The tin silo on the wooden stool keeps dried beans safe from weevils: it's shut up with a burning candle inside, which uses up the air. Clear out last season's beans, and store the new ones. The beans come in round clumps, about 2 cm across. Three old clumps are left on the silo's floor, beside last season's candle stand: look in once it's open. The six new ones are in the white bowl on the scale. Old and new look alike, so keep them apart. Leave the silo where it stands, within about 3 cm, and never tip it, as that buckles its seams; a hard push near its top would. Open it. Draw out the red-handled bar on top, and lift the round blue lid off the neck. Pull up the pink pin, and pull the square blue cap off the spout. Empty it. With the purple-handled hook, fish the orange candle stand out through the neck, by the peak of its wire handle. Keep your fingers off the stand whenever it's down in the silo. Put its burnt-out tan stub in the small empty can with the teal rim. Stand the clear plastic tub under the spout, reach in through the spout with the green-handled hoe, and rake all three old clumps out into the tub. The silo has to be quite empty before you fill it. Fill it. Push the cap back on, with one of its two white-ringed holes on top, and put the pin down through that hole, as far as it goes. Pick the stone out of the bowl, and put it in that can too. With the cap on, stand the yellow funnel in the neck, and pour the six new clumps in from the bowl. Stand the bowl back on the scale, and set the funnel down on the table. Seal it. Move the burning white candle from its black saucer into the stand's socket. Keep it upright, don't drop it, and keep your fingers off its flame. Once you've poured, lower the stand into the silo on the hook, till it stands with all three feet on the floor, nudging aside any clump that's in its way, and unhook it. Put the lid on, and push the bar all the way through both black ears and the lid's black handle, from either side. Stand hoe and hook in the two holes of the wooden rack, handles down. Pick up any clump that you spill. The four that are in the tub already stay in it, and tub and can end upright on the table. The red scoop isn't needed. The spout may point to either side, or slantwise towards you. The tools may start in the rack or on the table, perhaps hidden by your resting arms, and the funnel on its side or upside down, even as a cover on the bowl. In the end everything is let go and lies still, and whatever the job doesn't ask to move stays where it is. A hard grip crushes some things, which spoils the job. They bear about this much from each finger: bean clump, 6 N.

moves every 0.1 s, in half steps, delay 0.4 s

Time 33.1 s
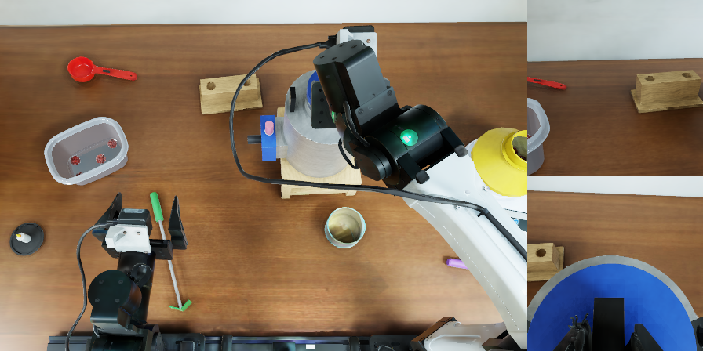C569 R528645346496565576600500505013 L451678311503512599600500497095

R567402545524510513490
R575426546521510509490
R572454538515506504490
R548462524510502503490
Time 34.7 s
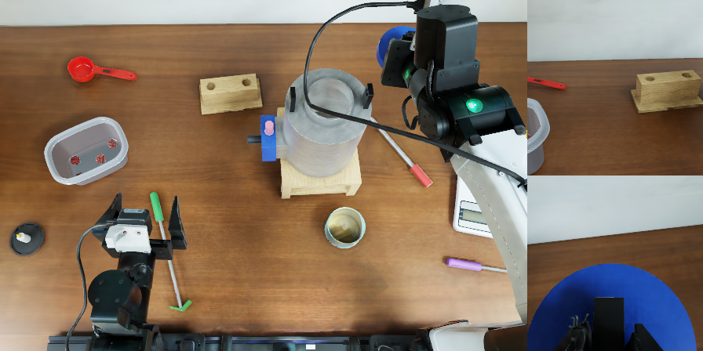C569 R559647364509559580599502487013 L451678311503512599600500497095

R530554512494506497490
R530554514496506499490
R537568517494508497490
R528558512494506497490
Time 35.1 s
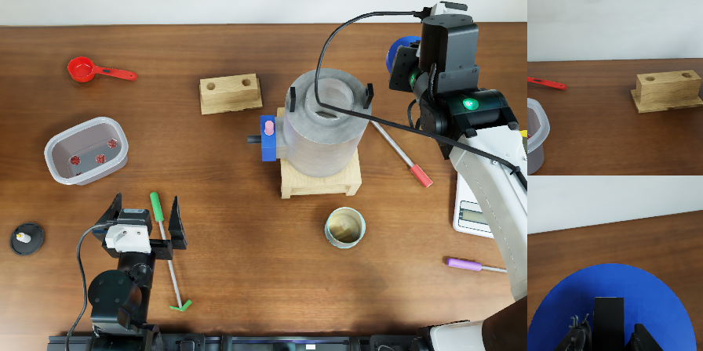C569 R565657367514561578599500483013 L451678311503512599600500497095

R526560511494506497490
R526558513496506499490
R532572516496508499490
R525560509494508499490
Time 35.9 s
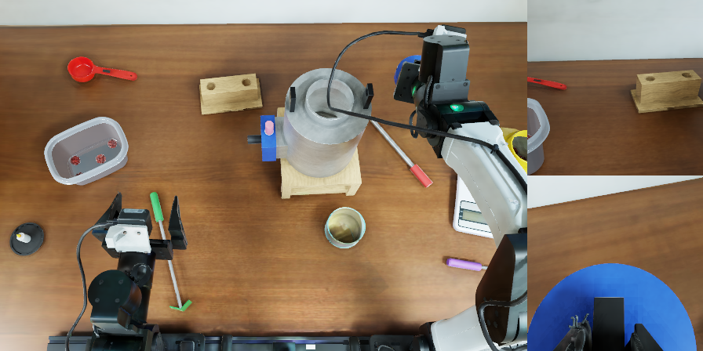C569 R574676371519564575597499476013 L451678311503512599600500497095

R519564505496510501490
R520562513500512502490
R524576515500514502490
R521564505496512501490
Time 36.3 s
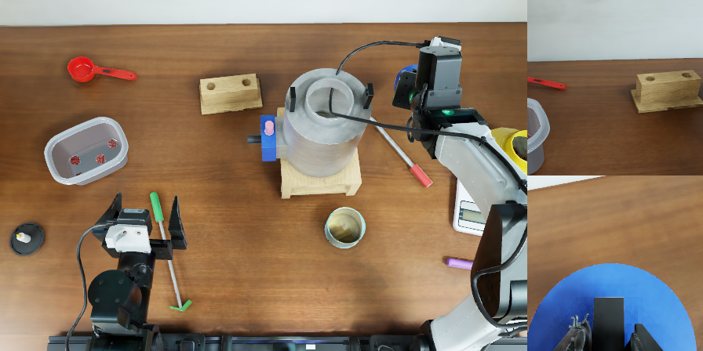C569 R577690373522566572596498473013 L451678311503512599600500497095

R516558502496512501490
R515542508502510502490
R515542508502510502490
R514548500498510500490
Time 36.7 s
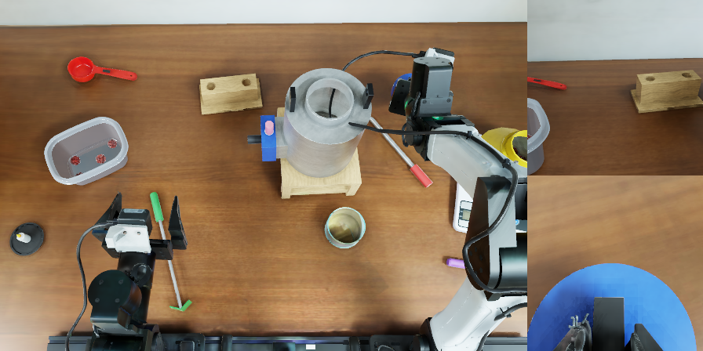C569 R579701376523566571596499471013 L451678311503512599600500497095

R512540498498508500490
R510530501500508498490
R510516501500508498490
R510514499500508498490
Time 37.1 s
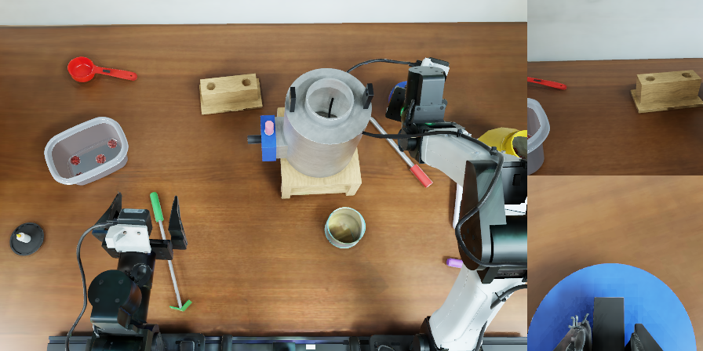C569 R580708377523566572595500469013 L451678311503512599600500497095

R510514499502508500490
R510518501502506500490
R510522499500506498490
R508522499498506498490
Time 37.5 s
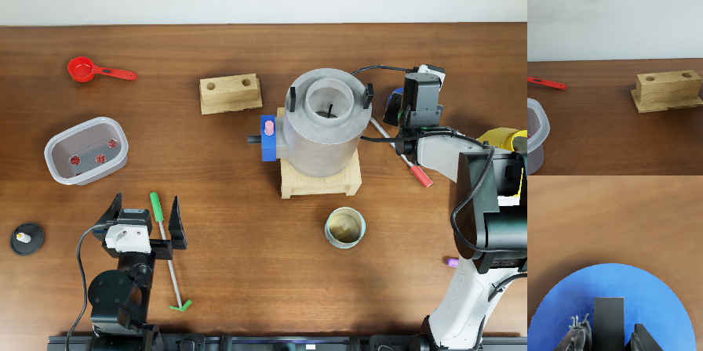C569 R580712377524566571595500468013 L451678311503512599600500497095

R508514499498506498490
R508506499500506498490
R508500501502506498490
R508500501502506498490
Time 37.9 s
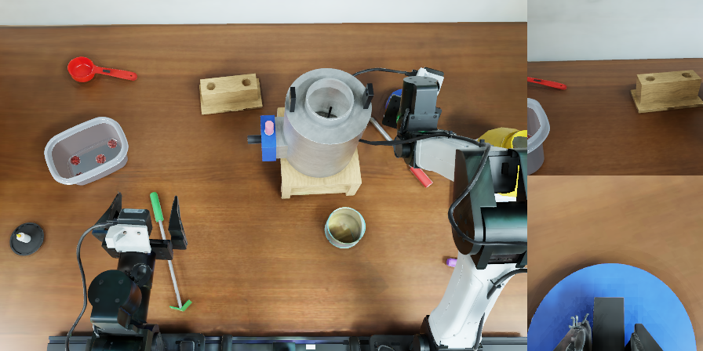C569 R580715377524566571595500468012 L451678311503512599600500497095

R508500501500506498490
R508502499500506498490
R508500501500506498490
R508500501500506498490
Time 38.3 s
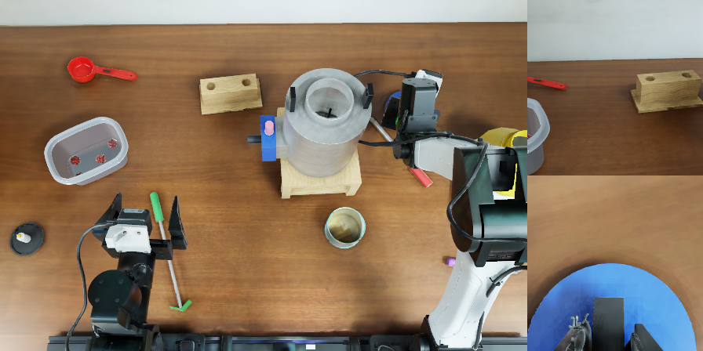C569 R580716377524566571595500468012 L451678311503512599600500497095

R508500501500506498490
R508500501500506498490
R508500501500506498490
R506500501
R504500501
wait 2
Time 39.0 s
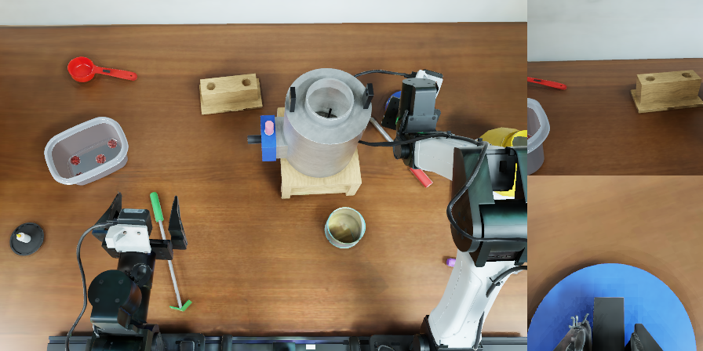C569 R581716377525566571594500467012 L451678311503512599600500497095

hold
R501498504
R498498502
R498498502
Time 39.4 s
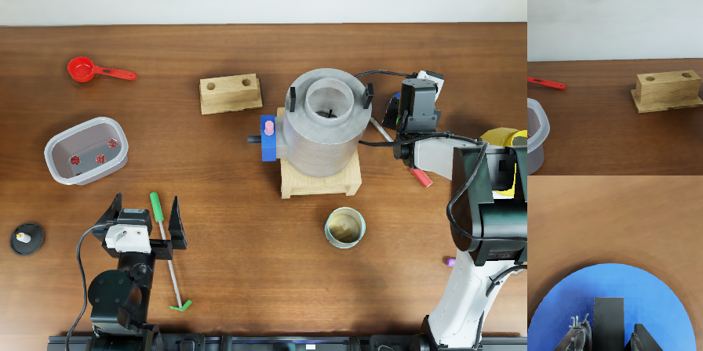C569 R581716377526566571594499466012 L451678311503512599600500497095

R499498504
R499498504
R498498502
R499496504
R498498502
R499498504
R498498502
R499498504500500500526 L528486512496514503500
R498498502500500500526 L556472524491528505500
R499496504500500500519 L586464540487544506500
R499494504 L604452550489554508500
R497494506 L615462559491564505500
R497494506 L619472560493570505500
R497494506 L619484560496576501460
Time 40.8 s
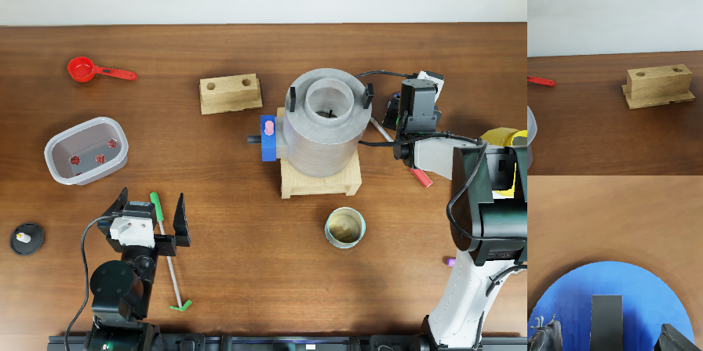C569 R581717376527566570594499465037 L457677315511518598599500488095

R497494506 L619490556500580498460
R493474495504498501500 L610502553504582497460
R488454486506498501500 L602508548507582495478
R484436472508498501500 L582516541509574495489
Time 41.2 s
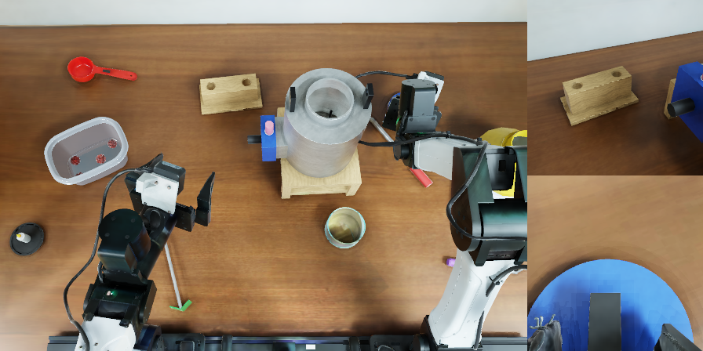C569 R582717376527566570594499465037 L472674327539526588592500460075

R481414466512498500500 L567520531511566494500
R482404470516500500500 L542506512512546496500
R478412471514498500500 L524492499510530497500
R481442476508498501500 L509482495512516498500
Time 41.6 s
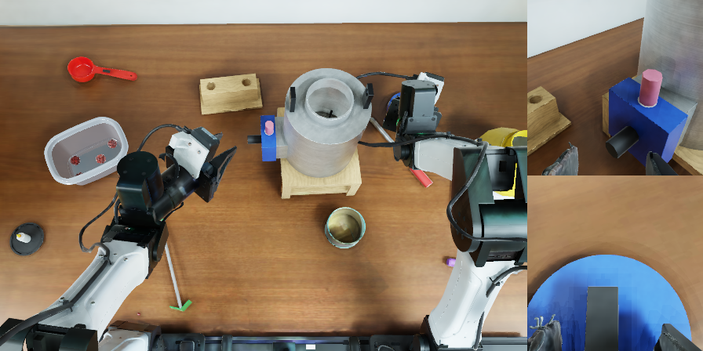C569 R582716374527567569594498465037 L488679338569526567570496429035

R486464484506498501500 L504484501510510499500
R488478490 L501488504508506499500
R488482490 L499490504506504499500
R489478491 L499490506504504499500
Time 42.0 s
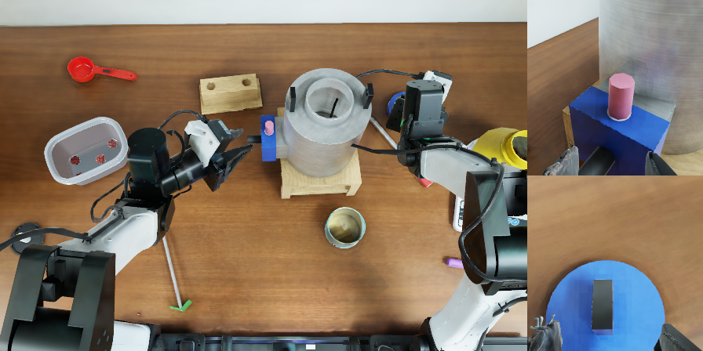C569 R580704370528563572593500464037 L493682339580524554557496418035

R489478493 L497492506
R490478497 L497490506
R492480497 L497492506
R492480497 L499492504
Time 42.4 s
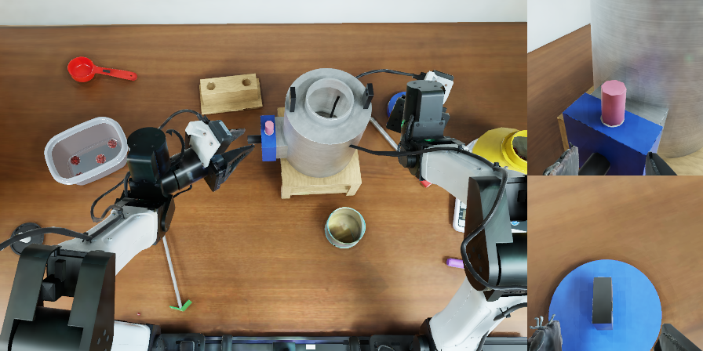C569 R580704369528563572593500464037 L494681339581523554556497417035

R492480497 L499492504
R494480497 L499492504
R494480497 L499492506
R494484499 L499492506
R494490499 L499494504
R494492499 L497498505
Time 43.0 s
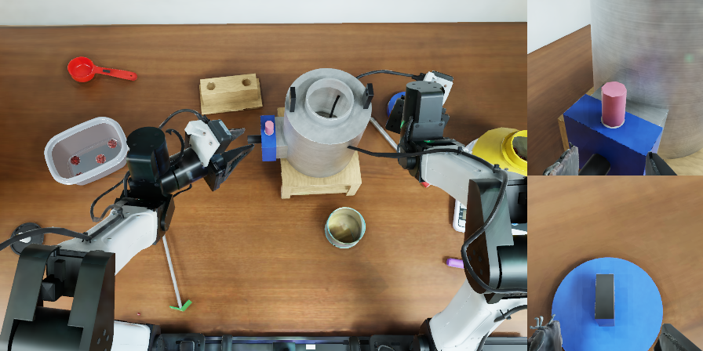C569 R580704369527563573593501464037 L494681339581523554556497417035

R495492497 L496498503
R496492499 L499498504
R496492499 L498498502
R496492499 L498498502
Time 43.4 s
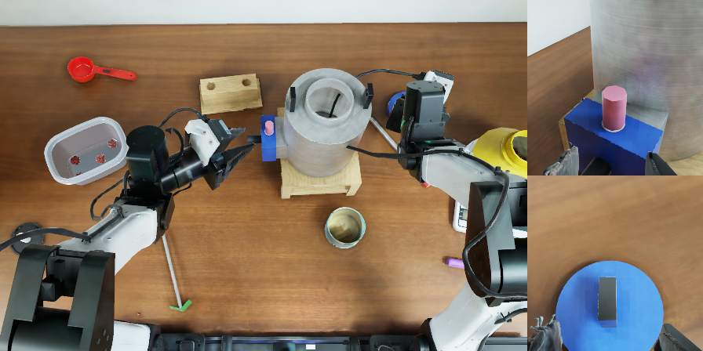C569 R579703369527562573594501465037 L493680339582522553555498417035

R496492499 L499498504
R496492499 L499498504
R496492499 L498498502
R498494498
R500496498 L498498502
L499498504
L498498502
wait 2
L505500505
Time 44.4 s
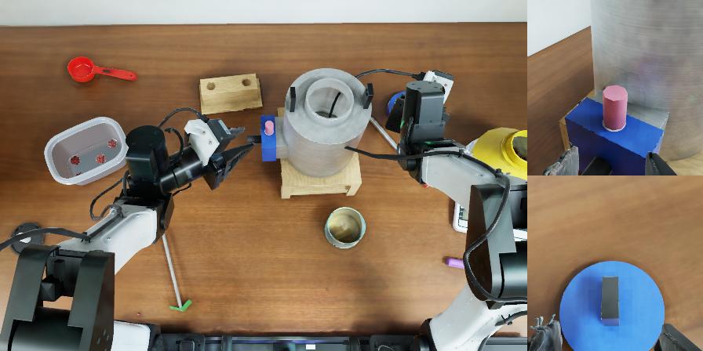C569 R579702369527562574594501465037 L493680339582522553555498417035

L509500509
L514502512
L518500512
L518500514
L522498511
L524498511
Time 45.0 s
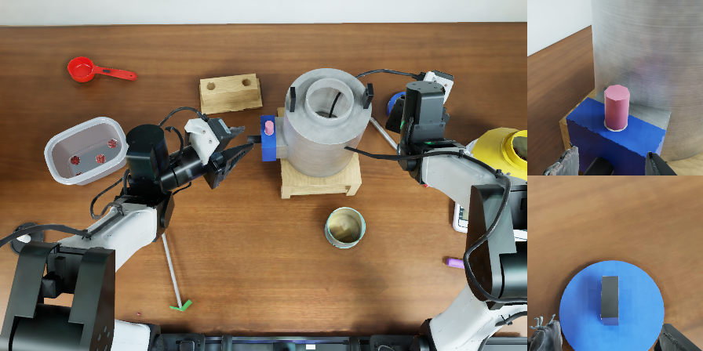C569 R579702369527562574594501465037 L494681340582522553555497416035

L524498511
L524500513
L522500513
L524500513
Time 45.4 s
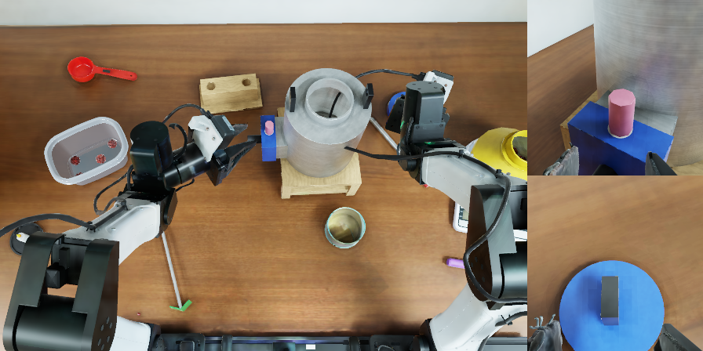C569 R579702369527562574594501465037 L495681341582522553554498416035

L522500513
L524500513
L522500513
L524500513
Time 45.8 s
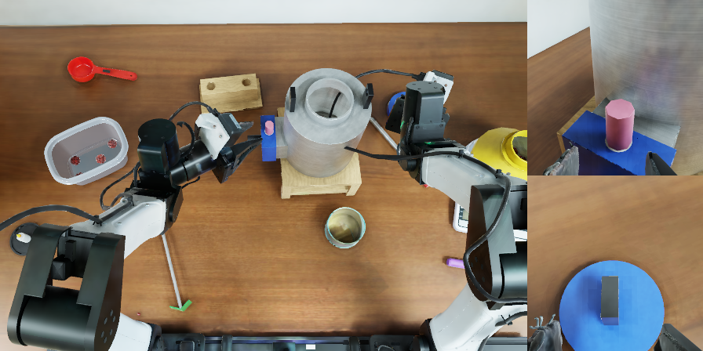C569 R579702369527562574594501465037 L498682343582522553554499416035

L524500513
L524500513
L524500511
L517498508
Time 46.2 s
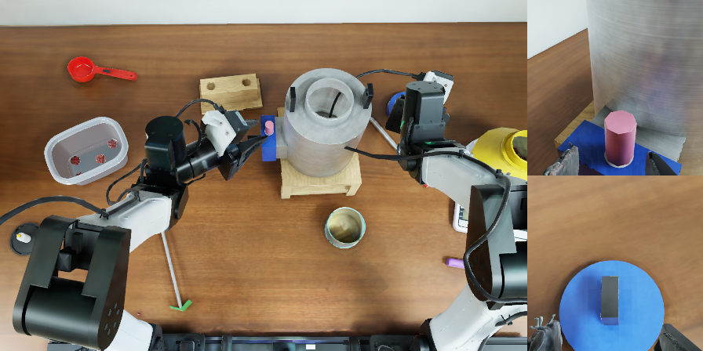C569 R579702369527562574594501465037 L500682344582522553554499416035

L513498506
L511498505
L511498505
L510498503
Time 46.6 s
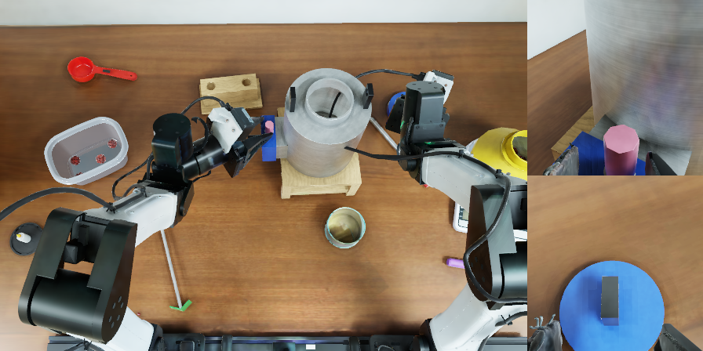C569 R579702369527562574594501465037 L503683346582523553554499416035

L510496503
L510496503
L510496503
L510498503
L510496503
L508498501
L508498501
L508498501
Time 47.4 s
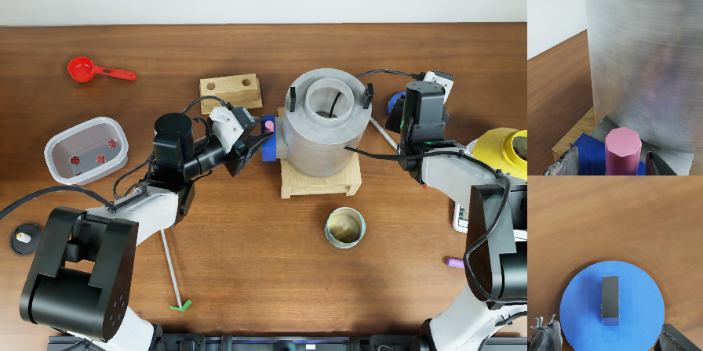C569 R579702369527562574594501465037 L503683346582522553555499416035

L508498501
L506498501
L506498501
L504500501
L504500501
L504500501
L504500501
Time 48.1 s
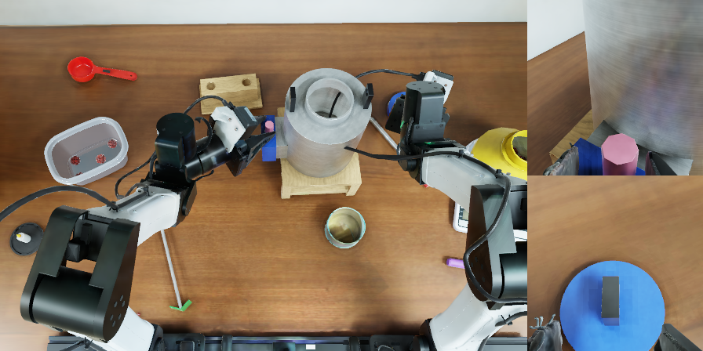C569 R579702369527562574594501465037 L503682346582522553555499416035

L504500501
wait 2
L502500500500498500466
L502500500500500500466
L500500500500498500486
L498500502500498500486
L498500502500498500486
